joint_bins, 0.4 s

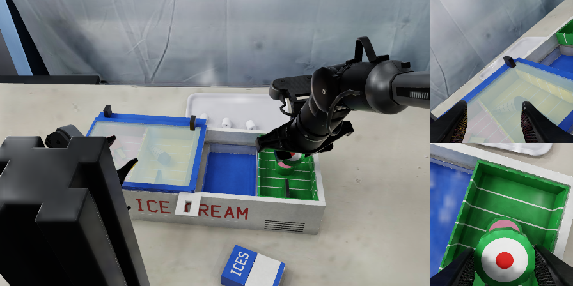R joints 20 94 -57 -1 33 5, 354 -173 121, 41 11 -90, 27 -96 1, 47. L joints -34 87 -12 -4 -59 31, 295 123 162, 86 -47 -18, -49 -71 -50, 45. Camera -157 -48 592, 75 2 -66, 3 -100 0

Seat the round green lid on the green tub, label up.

128 142 132 128 109 128 6 128 128 128 128 128 128 119
